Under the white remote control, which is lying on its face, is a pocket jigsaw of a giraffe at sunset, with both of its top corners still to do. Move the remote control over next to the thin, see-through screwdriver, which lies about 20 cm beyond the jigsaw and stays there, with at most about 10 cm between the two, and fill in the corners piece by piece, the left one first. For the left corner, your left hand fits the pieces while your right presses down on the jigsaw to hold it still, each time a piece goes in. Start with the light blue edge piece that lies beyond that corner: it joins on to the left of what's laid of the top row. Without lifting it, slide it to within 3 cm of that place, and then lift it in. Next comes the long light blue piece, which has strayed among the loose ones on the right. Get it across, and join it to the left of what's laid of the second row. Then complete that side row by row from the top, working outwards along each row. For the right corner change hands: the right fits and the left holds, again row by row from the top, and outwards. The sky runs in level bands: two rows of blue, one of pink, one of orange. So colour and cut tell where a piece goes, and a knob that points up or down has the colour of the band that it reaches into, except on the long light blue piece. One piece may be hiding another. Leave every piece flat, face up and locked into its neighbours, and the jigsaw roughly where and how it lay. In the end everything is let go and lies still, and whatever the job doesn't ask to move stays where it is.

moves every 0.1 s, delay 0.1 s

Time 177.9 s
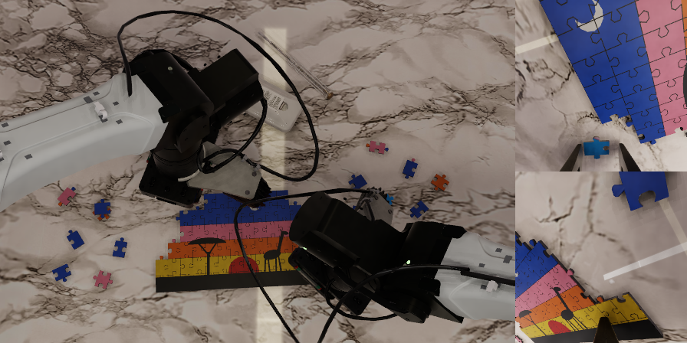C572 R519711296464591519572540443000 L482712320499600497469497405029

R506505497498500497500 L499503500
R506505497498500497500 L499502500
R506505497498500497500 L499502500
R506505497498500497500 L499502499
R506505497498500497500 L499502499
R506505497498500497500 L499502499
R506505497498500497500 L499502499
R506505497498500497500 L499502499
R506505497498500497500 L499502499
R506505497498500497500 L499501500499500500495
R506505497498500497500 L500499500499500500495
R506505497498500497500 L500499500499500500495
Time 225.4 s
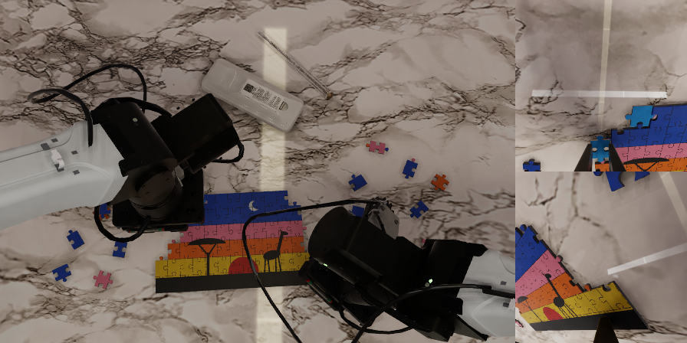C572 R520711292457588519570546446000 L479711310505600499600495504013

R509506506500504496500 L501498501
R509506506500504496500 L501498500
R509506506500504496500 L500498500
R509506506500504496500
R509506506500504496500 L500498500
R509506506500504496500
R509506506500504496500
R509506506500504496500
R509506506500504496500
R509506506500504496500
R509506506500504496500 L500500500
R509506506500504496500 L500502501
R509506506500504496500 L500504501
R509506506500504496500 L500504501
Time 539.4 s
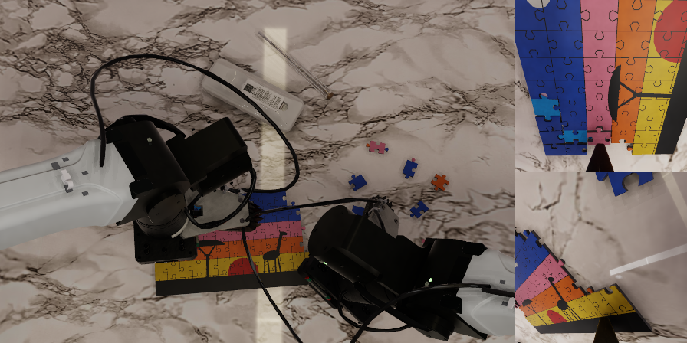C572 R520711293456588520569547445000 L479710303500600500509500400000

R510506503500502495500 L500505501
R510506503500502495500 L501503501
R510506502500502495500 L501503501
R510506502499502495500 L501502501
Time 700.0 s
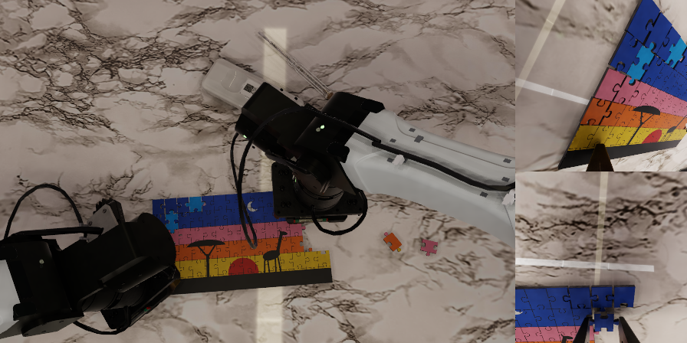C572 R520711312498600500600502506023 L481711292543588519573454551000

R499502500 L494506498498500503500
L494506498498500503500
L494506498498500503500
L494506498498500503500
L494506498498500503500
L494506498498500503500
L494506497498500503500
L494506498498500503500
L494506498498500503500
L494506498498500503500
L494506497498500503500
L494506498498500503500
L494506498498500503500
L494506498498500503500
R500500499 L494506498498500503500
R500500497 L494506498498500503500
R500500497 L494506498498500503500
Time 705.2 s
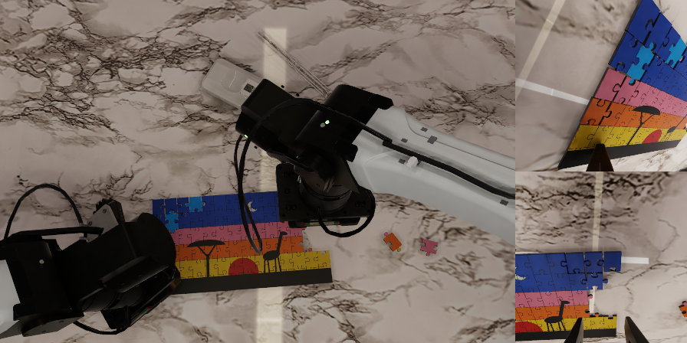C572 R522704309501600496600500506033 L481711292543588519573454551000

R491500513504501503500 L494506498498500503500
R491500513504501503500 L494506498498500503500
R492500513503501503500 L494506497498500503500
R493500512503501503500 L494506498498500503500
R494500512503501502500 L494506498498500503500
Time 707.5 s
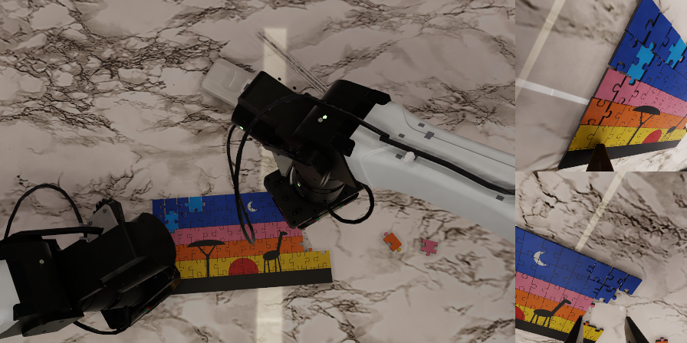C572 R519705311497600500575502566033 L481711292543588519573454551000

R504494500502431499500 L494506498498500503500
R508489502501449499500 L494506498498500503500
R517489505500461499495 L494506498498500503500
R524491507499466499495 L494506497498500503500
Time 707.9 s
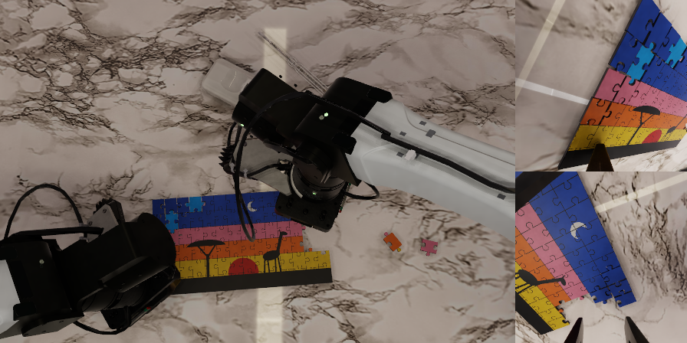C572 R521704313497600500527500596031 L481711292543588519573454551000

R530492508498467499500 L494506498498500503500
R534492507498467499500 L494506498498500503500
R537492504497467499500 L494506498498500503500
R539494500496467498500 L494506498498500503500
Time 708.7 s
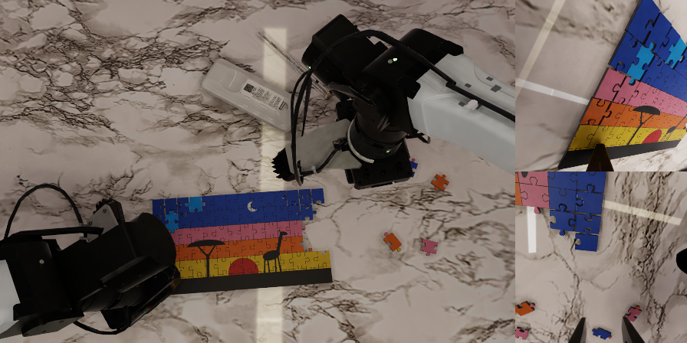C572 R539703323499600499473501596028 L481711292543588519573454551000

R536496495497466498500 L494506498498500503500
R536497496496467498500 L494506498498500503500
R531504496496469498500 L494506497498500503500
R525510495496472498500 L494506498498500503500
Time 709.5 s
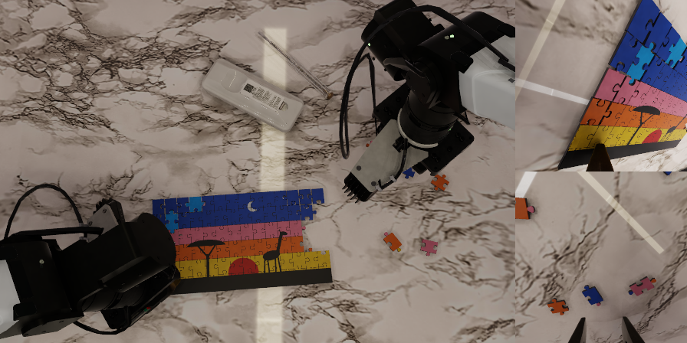C572 R552705328503600498432503573028 L481711292543588519573454551000

R509514492497485499500 L494506498498500503500
R509516491496486499500 L494506497498500503500
R509516490496488498500 L494506497498500503500
R507517489495487498500 L494506498498500503500
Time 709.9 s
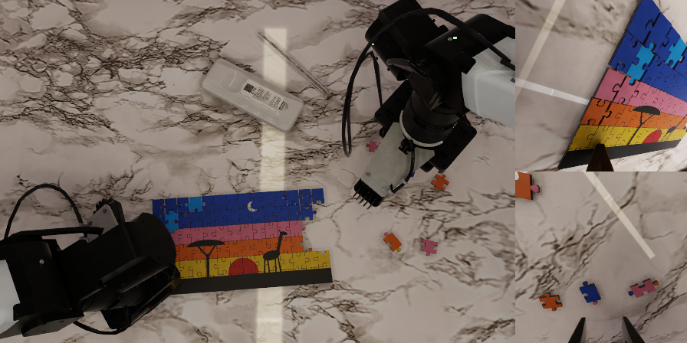C572 R554706329502600500424502565028 L481711292543588519573454551000

R506518487495485498500 L494506498498500503500
R506517486495488498500 L494506498498500503500
R506514486495492498500 L494506498498500503500
R505511487495496498500 L494506498498500503500
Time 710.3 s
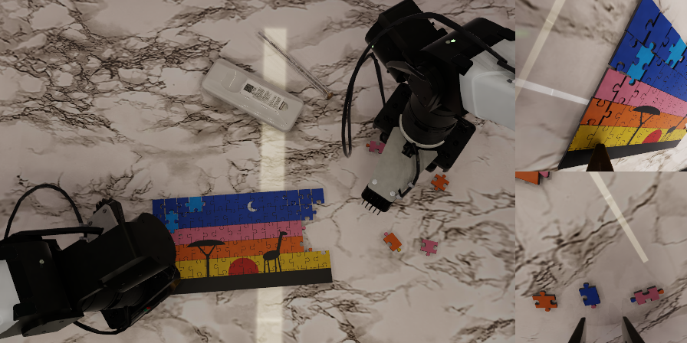C572 R554708330503600500417502556028 L481711292543588519573454551000

R505511487495497498500 L494506497498500503500
R505510486495498498500 L494506498498500503500
R505510486495498499500 L494506498498500503500
R504508487495499499500 L494506498498500503500
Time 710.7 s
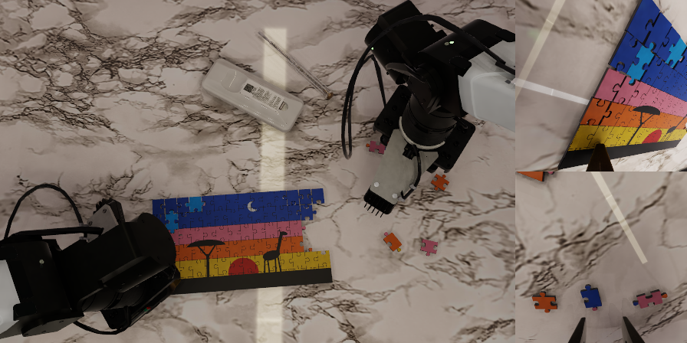C572 R555709329504600499416504555028 L481711292543588519573454551000

R502505491497499500500 L494506497498500503500
R500502495 L494506498498500503500
R499501497 L494506498498500503500
R499500498 L494506497498500503500
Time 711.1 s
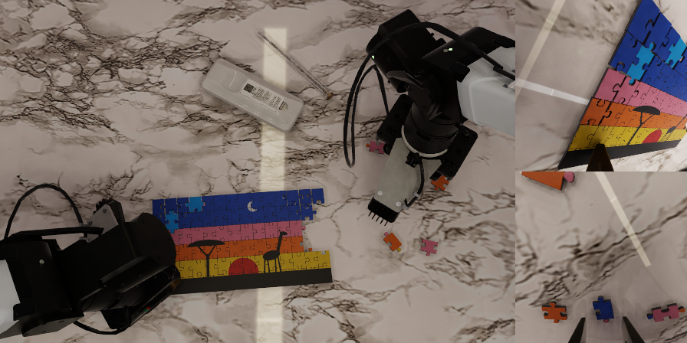C572 R556711327505600497416506554028 L481711292543588519573454551000

R498498500 L494506497498500503500
R498498500 L494506498498500503500
R499498500 L494506498498500503500
R499498500 L494506498498500503500
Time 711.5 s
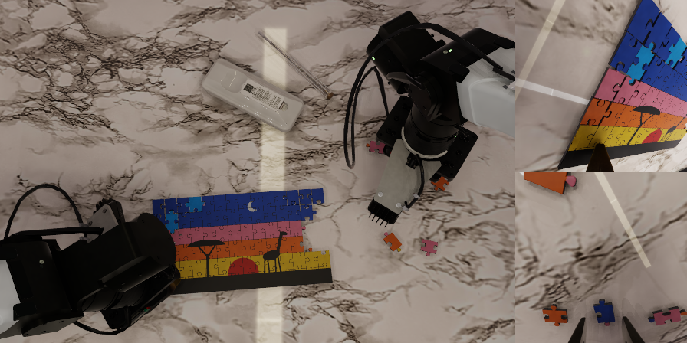C572 R556711327505600496416506554028 L481711292543588519573454551000

L494506498498500503500
L494506497498500503500
L494506498498500503500
L494506498498500503500
L494506498498500503500
R500501501 L494506497498500503500
R500504500 L494506497498500503500
R500505500 L494506498498500503500
R500506500 L494506498498500503500
R499505502 L494506497498500503500
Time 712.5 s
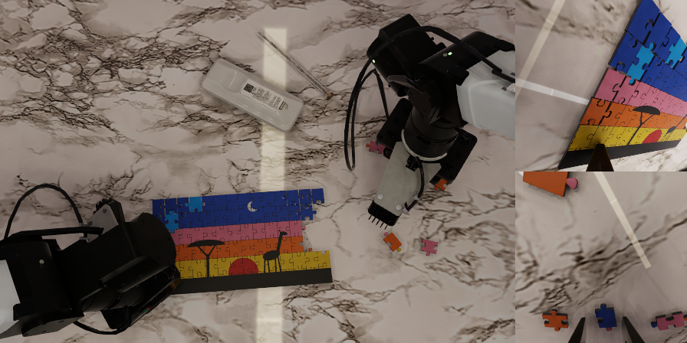C572 R556712326505600496416506554028 L481711292543588519573454551000

R499504502 L494506497498500503500
R499503501 L494506498498500503500
R500503501 L494506498498500503500
R500503500 L494506497498500503500
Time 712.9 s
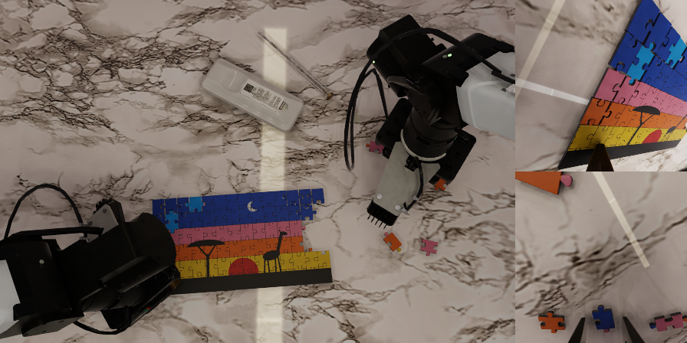C572 R555712327504600497416505554028 L481711292543588519573454551000

R501503500 L494506498498500503500
R500503499 L494506498498500503500
R501503499 L494506497498500503500
R501503499 L494506498498500503500
R501503499 L494506498498500503500
R501503499 L494506497498500503500
R500502499 L494506497498500503500
R501502500 L494506498498500503500
L494506498498500503500
L494506498498500503500
R500500500499500499495 L494506497498500503500
R500499500499500499495 L494506498498500503500
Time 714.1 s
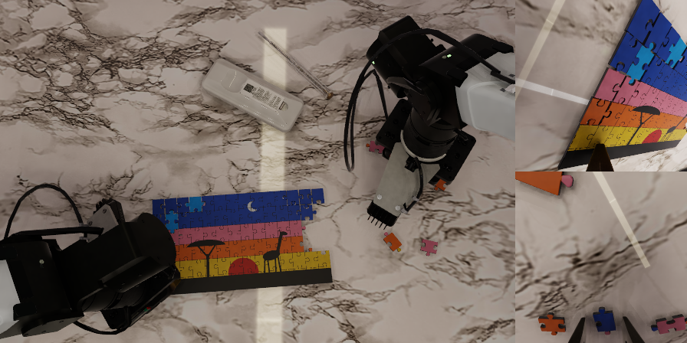C572 R555713326504600497416505554027 L481711292543588519573454551000

R501499500500500499495 L494506498498500503500
R502499500499500499495 L494506497498500503500
R502496499499500499495 L494506497498500503500
R502493499499500499495 L494506498498500503500
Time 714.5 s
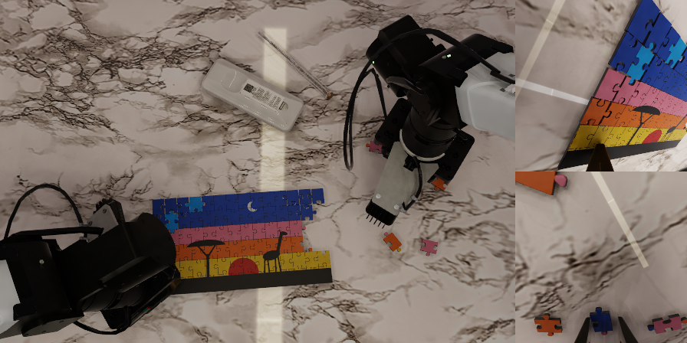C572 R555713327503600498416504554019 L481711292543588519573454551000

R502493499499500498495 L494506498498500503500
R502493499499500498495 L494506497498500503500
R502493499499500498495 L494506498498500503500
R502493500499500499495 L494506498498500503500
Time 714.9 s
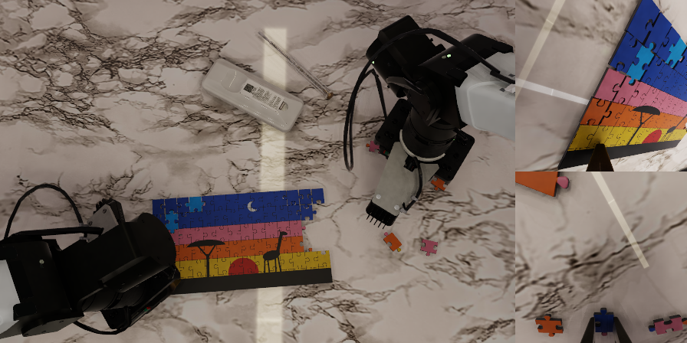C572 R555713326503600497416504554014 L481711292543588519573454551000

R502482500500500499495 L494506497498500503500
R501471501500500499495 L494506497498500503500
R499473503502523499508 L494506498498500503500
R498478504504547499500 L494506498498500503500
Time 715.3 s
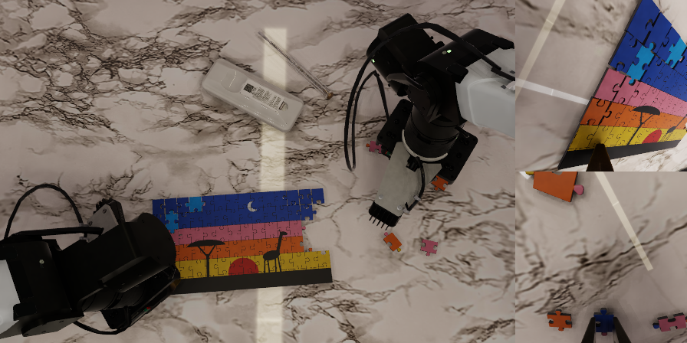C572 R556710326505600494417508556013 L481711292543588519573454551000

R499484503506568499500 L494506497498500503500
R499486503507579498500 L494506497498500503500
R497486505508585498500 L494506498498500503500
R497487506508587498500 L494506497498500503500
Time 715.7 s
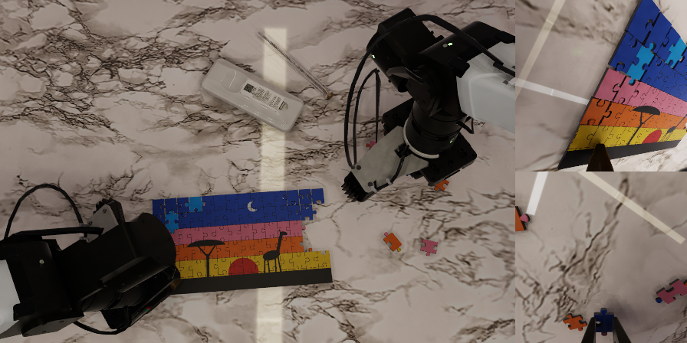C572 R556709325506599492467509594013 L481711292543588519573454551000

R497487507509589498500 L494506498498500503500
R496487508510590498500 L494506498498500503500
R490477506508571500500 L494506497498500503500
R484468505507553501500 L494506497498500503500
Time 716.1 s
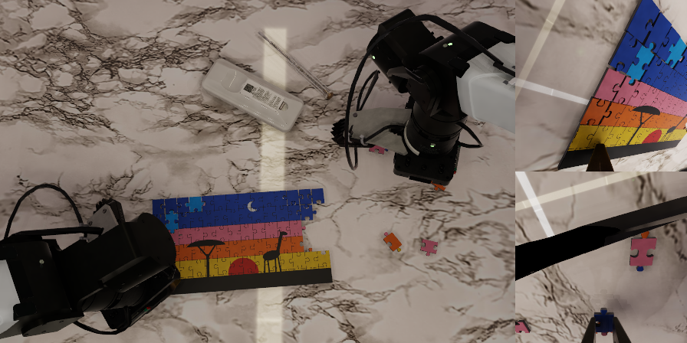C572 R555709324507599491543505590013 L481711292543588519573454551000

R473468503506541503500 L494506498498500503500
R462474498506535505500 L494506498498500503500
R455482489504533505500 L494506498498500503500
R452488484503532505500 L494506497498500503500
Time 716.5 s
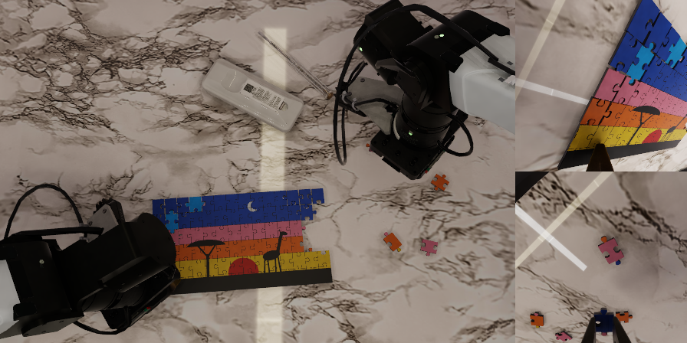C572 R548704324505600493571501571013 L481711292543588519573454551000

R462490490503526505500 L494506497498500503500
R462493489503526505500 L494506498498500503500
R461495487503527505500 L494506498498500503500
R465494490503522505500 L494506497498500503500
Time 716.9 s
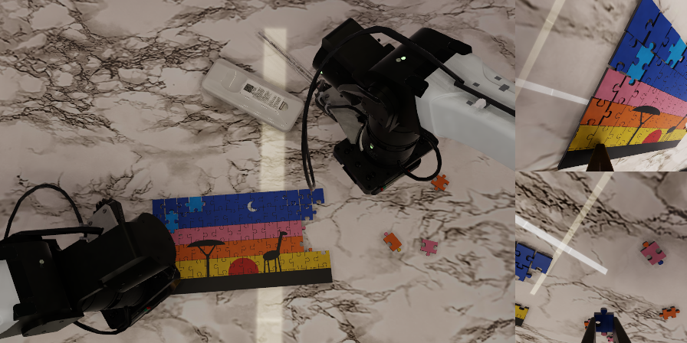C572 R538703319502600493585502553013 L481711292543588519573454551000

R461494488504524506500 L494506498498500503500
R464493489504525506500 L494506497498500503500
R470493494505522506500 L494506497498500503500
R472500496505522506500 L494506498498500503500
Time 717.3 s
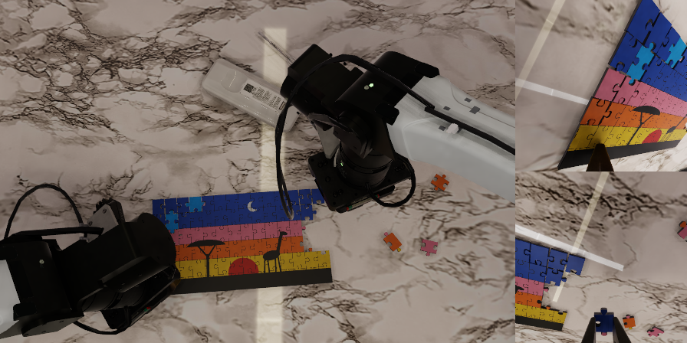C572 R531703312502600493593501536013 L481711292543588519573454551000

R476505500505521507500 L494506497498500503500
R479509501505521507500 L494506497498500503500
R484510500504516506500 L494506498498500503500
R489512500503514504500 L494506497498500503500
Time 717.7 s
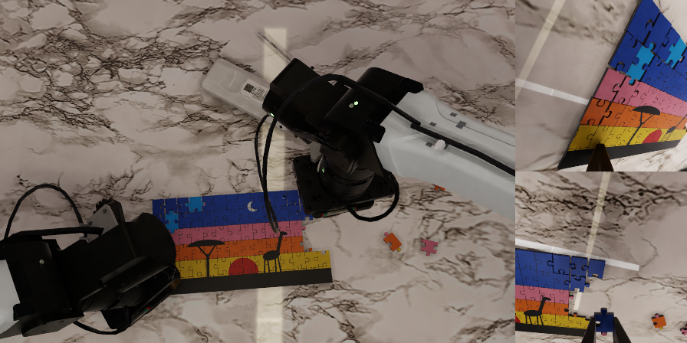C572 R526704311498600495598503519013 L481711292543588519573454551000

R491511502503512504500 L494506497498500503500
R492511503503511504500 L494506498498500503500
R493513503503510504500 L494506498498500503500
R493510503503507503500 L494506498498500503500
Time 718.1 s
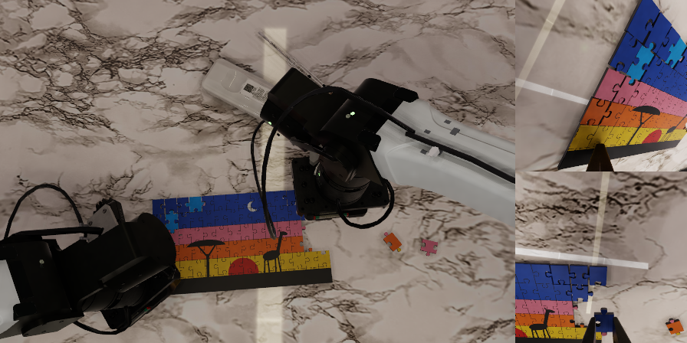C572 R526707311496600497599504510013 L481711292543588519573454551000

R493509503503505503500 L494506497498500503500
R494509503503503503500 L494506498498500503500
R495508503503502503500 L494506497498500503500
R496506502503502502500 L494506498498500503500
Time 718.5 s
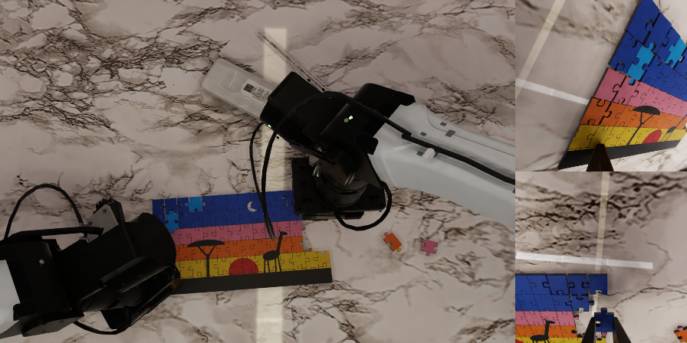C572 R525709312496600497600505507013 L481711292543588519573454551000

R495504502502501502500 L494506498498500503500
R495503502502501502500 L494506498498500503500
R495503502502501502500 L494506497498500503500
R495502502503501503500 L494506497498500503500
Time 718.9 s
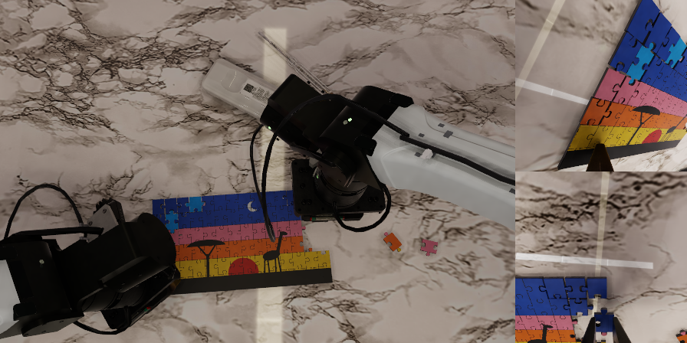C572 R525710312496600497600505506013 L481711292543588519573454551000

R496501502503501502500 L494506498498500503500
R497500501 L493506497498500503500
R497497501 L494506497498500503500
R498497502 L494506497498500503500
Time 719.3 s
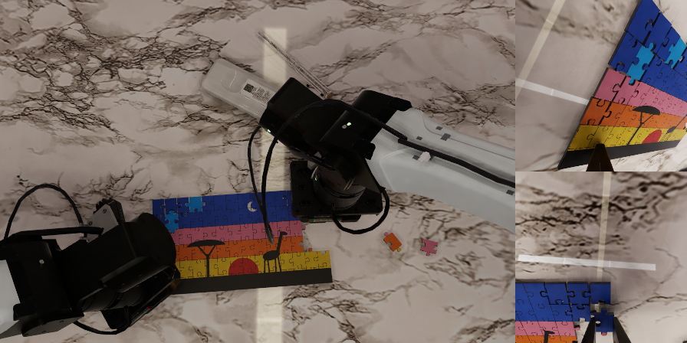C572 R524711312494600498600506506013 L481711292543588519573454551000

R500497502 L494506497498500503500
R501497502 L494506498498500503500
R501497501 L494506498498500503500
R501497501 L494506497498500503500
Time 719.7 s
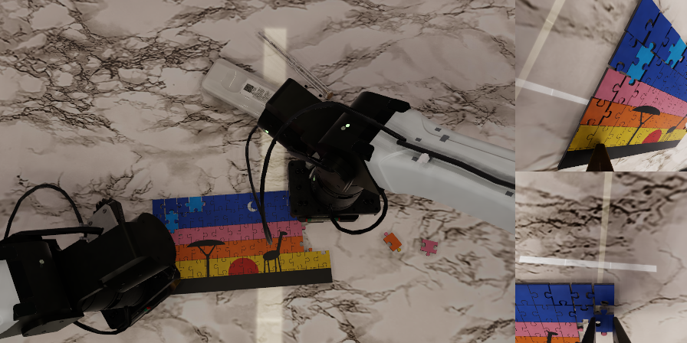C572 R524711312494600499600506506013 L481711292543588519573454551000

R501497500 L494506497498500503500
R501497500 L494506497498500503500
R501497500 L494506498498500503500
R500500500 L494506498498500503500
R499502499 L494506497498500503500
R500504499 L494506498498500503500
R500504499 L494506498498500503500
R499504500 L494506497498500503500
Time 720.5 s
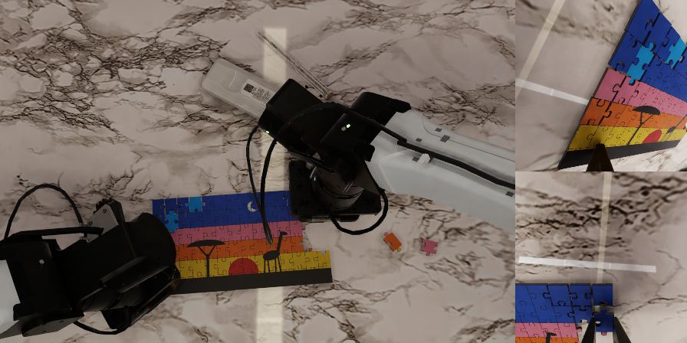C572 R524711312494600499600506506013 L481711292543588519573454551000

R498504500 L494506497498500503500
R498504500 L494506497498500503500
R498504500 L494506498498500503500
R499504500 L494506498498500503500
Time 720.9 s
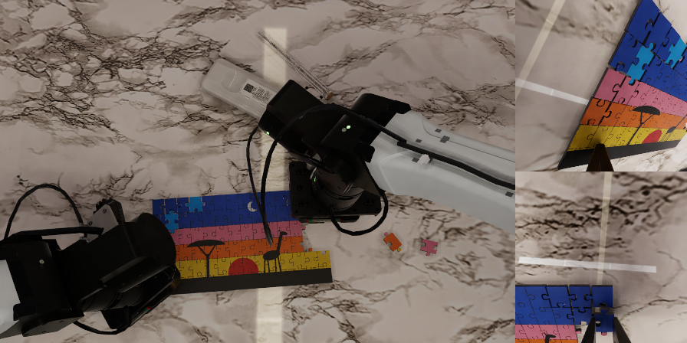C572 R524711312494600500600506506013 L481711292543588519573454551000

R499503500 L494506498498500503500
R499503500 L494506497498500503500
R499503500 L494506497498500503500
R499503499 L494506498498500503500
R500503499 L494506497498500503500
R500503499 L494506497498500503500
R500503499 L494506497498500503500
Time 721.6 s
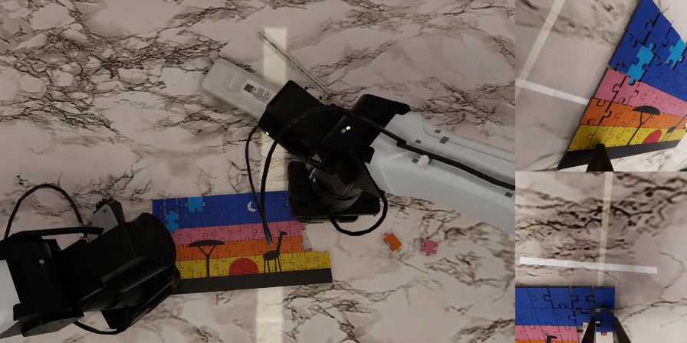C572 R524712312494600500600506506013 L481711292543588519573454551000

R500502500 L494506498498500503500
R500502500 L494506497498500503500
R501502500 L494506497498500503500
R501502500 L494506497498500503500
R500502500 L494506498498500503500
R500502500 L494506498498500503500
R500502500 L494506497498500503500
L494506497498500503500
L494506497498500503500
L494506498498500503500
L494506498498500503500
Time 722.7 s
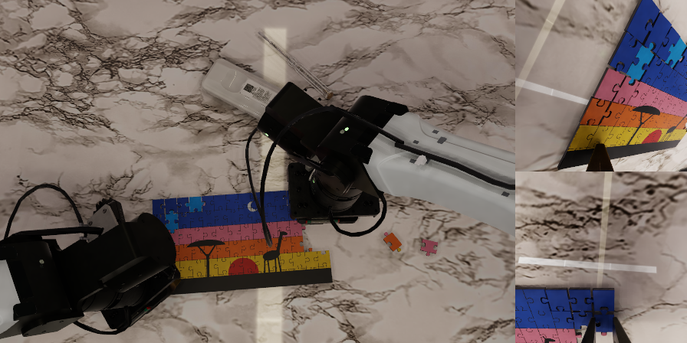C572 R524712312494600500600506506013 L481711292543588519573454551000

L493506497498500503500
R500498500500500501514 L494506497498500503500
R500496500500500501509 L494506497498500503500
R500496500499500501506 L493506498498500503500
R500496500 L494506498498500503500
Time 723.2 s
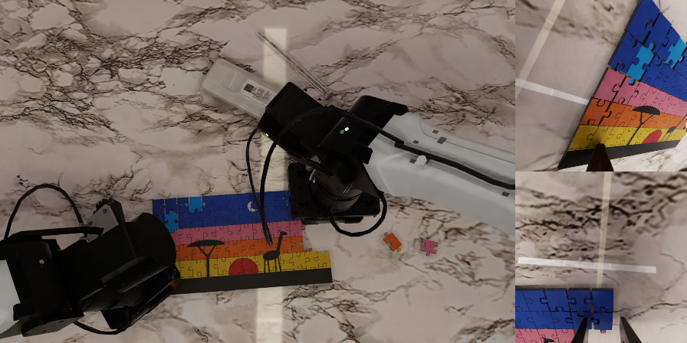C572 R524712312494600500600506506023 L481711292543588519573454551000

R500485500 L494506497498500503500
R499474500 L494506497498500503500
R500465500 L494506498498500503500
R499457500 L494506497498500503500
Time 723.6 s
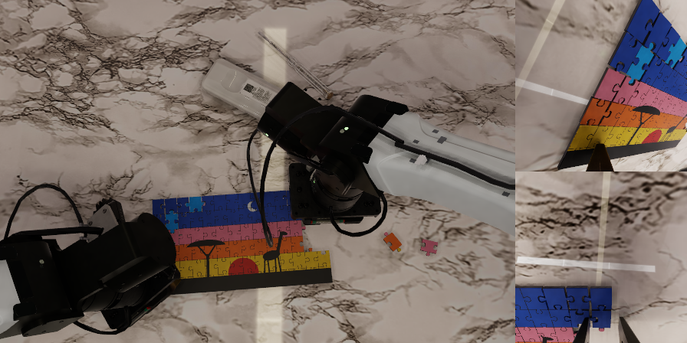C572 R525711312496600499600504506023 L481711292543588519573454551000

R499460500 L494506497498500503500
R500464499501500503500 L493506497498500503500
R499474500501500503500 L494506497498500503500
R498483501501500503500 L494506497498500503500
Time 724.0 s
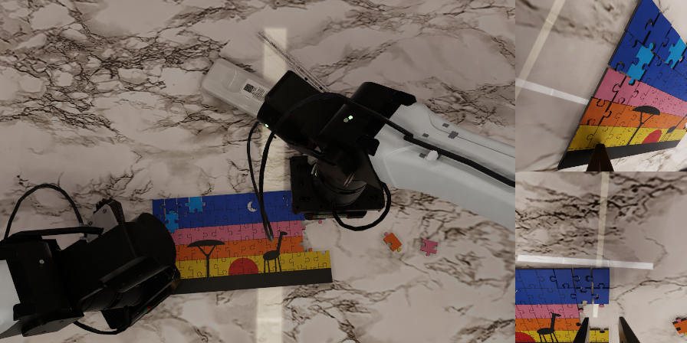C572 R525706312496600498600504506023 L481711292543588519573454551000

R496487503501500503500 L493506498498500503500
R495490503502500504500 L494506498498500503500
R495493503501500503500 L494506498498500503500
R496496503501500503500 L494506497498500503500
R496496503501500503500 L494506497498500503500
R496496503501500503500 L493506498498500503500
R497496502 L494506498498500503500
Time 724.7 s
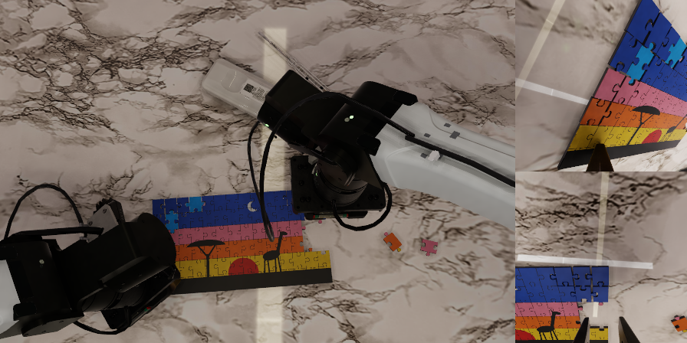C572 R525706312496600499600504506023 L481711292543588519573454551000

R497496501 L494506497498500503500
R498496501 L494506497498500503500
R498496501 L494506497498500503500
R499496501 L493506498498500503500
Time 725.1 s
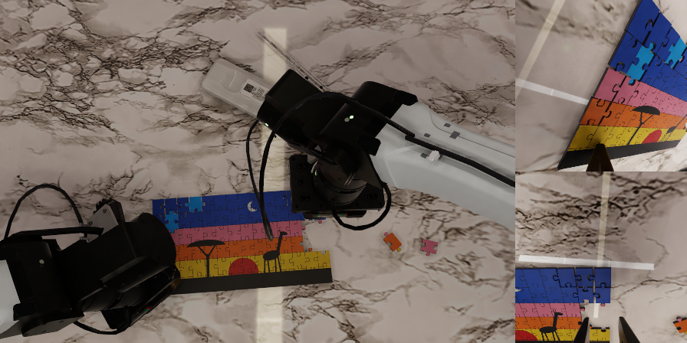C572 R524706312495600499600505506023 L481711292543588519573454551000

R499496501 L494506498498500503500
R499496500 L493506497498500503500
R499496500 L494506497498500503500
R499497501 L493506497498500503500
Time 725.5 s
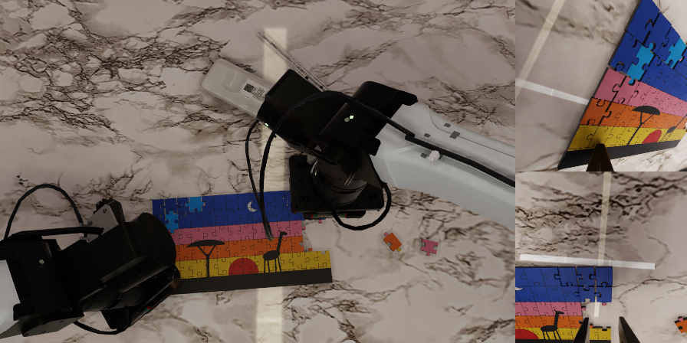C572 R524705312494600498600506506023 L481711292543588519573454551000

R499497501 L494506497498500503500
R499497501 L494506497498500503500
R499497501 L494506497498500503500
R499497501 L494506497498500503500
R500498501 L493506498498500503500
L493506497498500503500
L494506497498500503500
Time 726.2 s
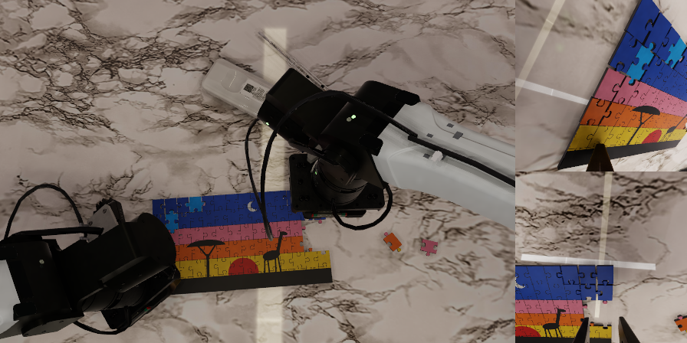C572 R524705312494600499600506506023 L481711292543588519573454551000

L494506497498500503500
R500494499500495500500 L494506498498500503500
R499487499500490500500 L494506497498500503500
R499487498500482499500 L494506497498500503500
R499489497500477499500 L494506497498500503500
R500493495500473498495 L494506497498500503500
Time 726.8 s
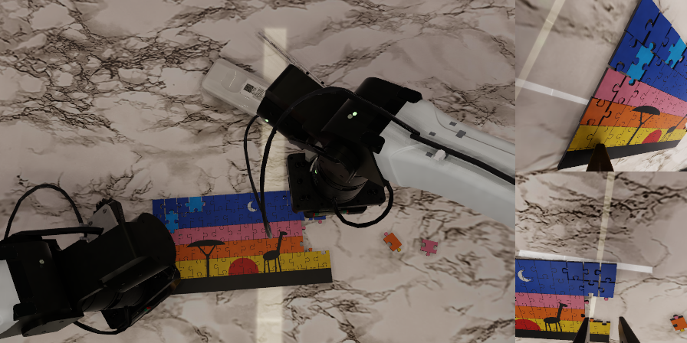C572 R523702312493600499598507517023 L481711292543588519573454551000

R502497494500471497495 L493506498498500503500
R501497494500469497495 L493506497498500503500
R499497493500468497500 L493506497498500503500
R498498493500467497495 L494506497498500503500
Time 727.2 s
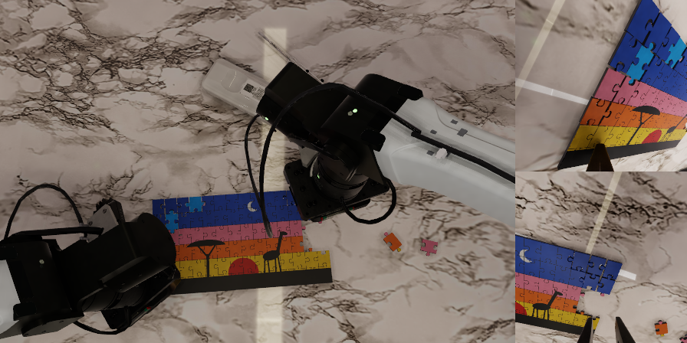C572 R524702311494600498591506541017 L481711292543588519573453551000

R498499492500467497500 L494506497498500503500
R499501492500468497495 L493506498498500503500
R500502492500468496500 L493506497498500503500
R500502493501468496500 L493506497498500503500
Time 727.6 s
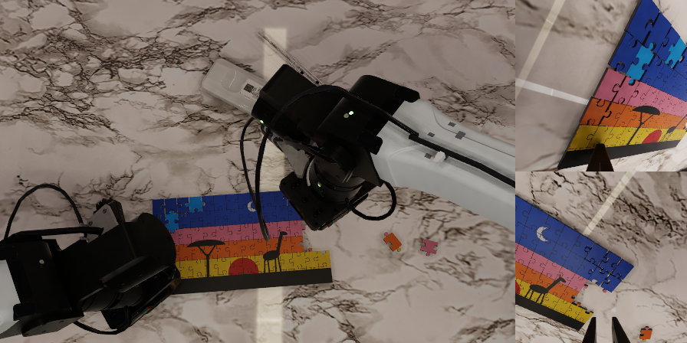C572 R523701310495600498576505565011 L481711292543588519573453551000

R500502493501467496500 L494506497498500503500
R500503494501467496500 L494506497498500503500
R500503495501468496500 L493506497498500503500
R500503495501468496500 L493506498498500503500
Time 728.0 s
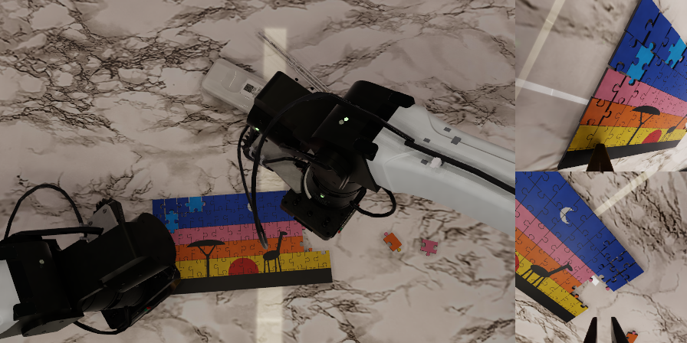C572 R522701308496600498554504584011 L481711292543588519573453551000

R499503495502468496500 L494506497498500503500
R499510495502469496495 L494506497498500503500
R499516496501471497495 L493506498498500503500
R500520497501475496500 L494506497498500503500
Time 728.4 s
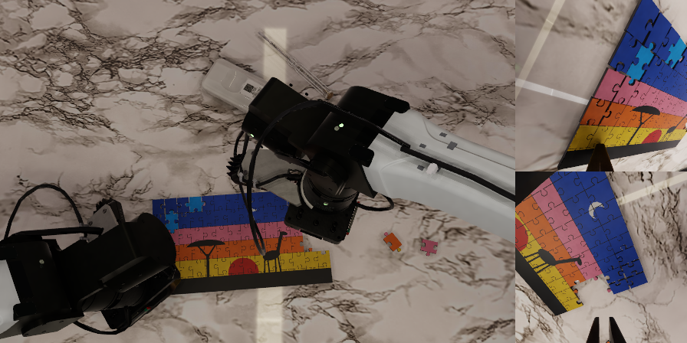C572 R522701307496600499529502596003 L481711292543588519573453551000

R501524498500478496500 L494506497498500503500
R502526497500481496500 L493506497498500503500
R504529495499482495500 L493506497498500503500
R505531494499483494500 L494506497498500503500
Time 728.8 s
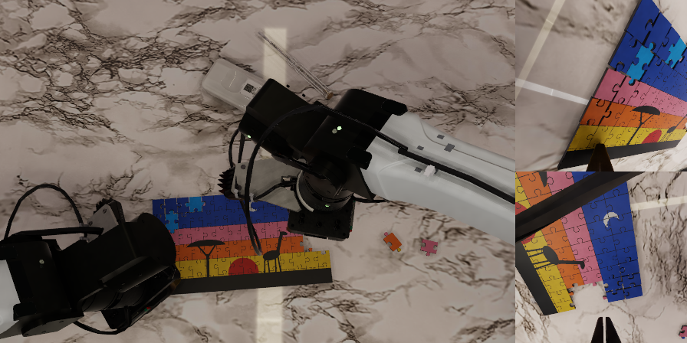C572 R521702308494600501512500599003 L481711292543588519573453551000

R505527494499487494500 L494506497498500503500
R505527494499486494500 L494506497498500503500
R505527494499485494500 L494506497498500503500
R506526494498487494500 L493506497498500504500
